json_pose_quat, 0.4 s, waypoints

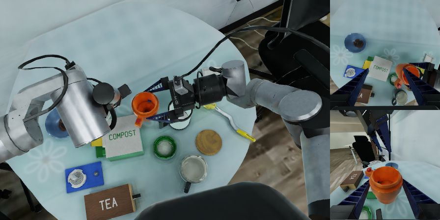R 450 -4 189, 3 99 -11, 100 -3 0, 86. L 450 111 248, 46 0 -89, 33 -93 17, 103. Camera 148 7 867, 37 -9 -92, -23 -97 0
{"right": {"position": [0.450, -0.004, 0.189], "rotation": [0.466, -0.532, -0.520, -0.479], "gripper": 0.086}, "left": {"position": [0.450, 0.111, 0.248], "rotation": [0.044, 0.955, 0.181, 0.231], "gripper": 0.103}}

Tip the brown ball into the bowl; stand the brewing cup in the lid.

{"right": {"position": [0.450, -0.004, 0.188], "rotation": [0.465, -0.533, -0.520, -0.479], "gripper": 0.072}, "left": {"position": [0.423, 0.018, 0.247], "rotation": [0.031, 0.960, -0.062, 0.271]}}
